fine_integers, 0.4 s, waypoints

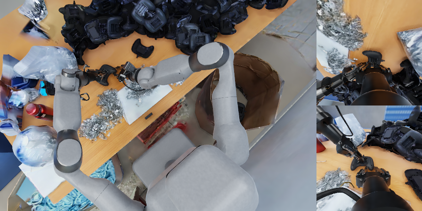R 669 -100 744, 71 28 -64, 37 -93 0, 32. L 684 -49 764, 13 -56 -82, 93 36 -10, 11. Camera 173 -7 1906, 15 -13 -98, -65 -76 0
66888,-9989,74417,-26617,-5079,-12432,3172,68425,-4938,76352,14641,22017,-5681,1084

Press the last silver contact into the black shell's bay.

66899,-10005,74416,-26606,-5086,-12423,2154,68328,-5224,76784,14652,21917,-5820,1230
